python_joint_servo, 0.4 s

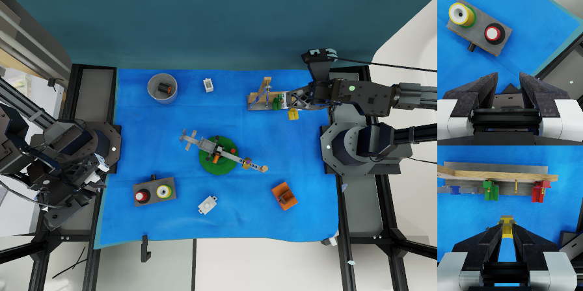R joints -15 -22 41 -21 66 78, 127 -248 157, 34 2 -94, 9 -100 2, 11. L joints -47 -42 43 -1 70 2, -156 330 205, -25 -23 -94, -66 75 -1, 28. Camera -167 21 772, 23 -2 -97, 0 -100 2
right.servo_j([-0.260, -0.390, 0.713, -0.362, 1.156, 1.353])
right.gripper.move(0.011)
left.servo_j([-0.817, -0.731, 0.742, -0.013, 1.222, 0.033])
left.gripper.move(0.028)

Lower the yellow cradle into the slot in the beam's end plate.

right.servo_j([-0.148, -0.292, 0.329, -0.326, 1.388, 1.182])
right.gripper.move(0.000)
